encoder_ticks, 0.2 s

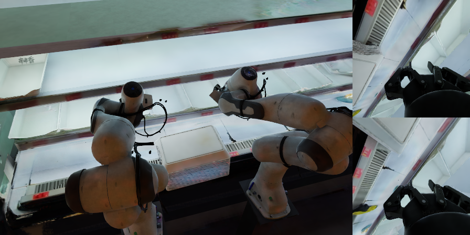R joints -1 -52 26 -169 22 152 58, 392 -196 315, 55 4 -83, 67 57 47, 57. L joints -12 -52 6 -170 22 151 30, 401 271 326, 57 4 -82, 66 58 48, 58. Camera -560 295 1135, 72 -19 -67, -26 -97 0
2033,1460,2338,127,2300,3779,2704,57,1913,1457,2113,115,2299,3771,2387,58

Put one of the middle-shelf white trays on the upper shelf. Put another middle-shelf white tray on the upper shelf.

1990,1531,2467,153,2356,3860,2911,48,1894,1541,2105,123,2386,3849,2440,49
